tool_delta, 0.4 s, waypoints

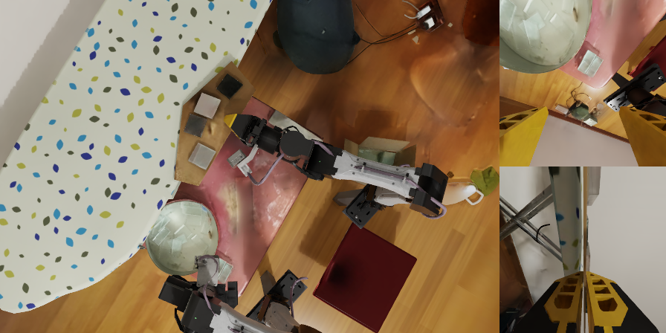R -40 963 209, -89 7 45, -8 -100 0, 2. L -94 1138 -222, 2 100 -1, 100 -2 2, 93. Camera 1304, 1 99 10, 100 -1 0

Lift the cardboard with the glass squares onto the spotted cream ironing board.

R505518516493508501498 L500500500500500500499
